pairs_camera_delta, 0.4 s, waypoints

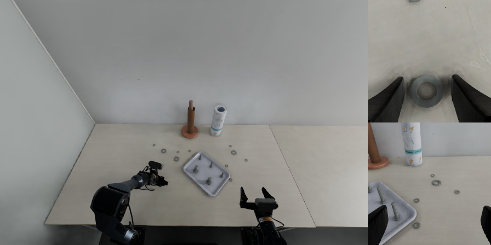R 335 331 743, 1 -57 82, 100 3 1, 100. L -162 350 935, 10 38 92, 96 22 -20, 50. Camera 952, 0 -66 -75

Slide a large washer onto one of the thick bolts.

L: position x=-3 y=+8 z=+0 rotation rx=-0.8 ry=-0.4 rz=+0.3 grip=-7
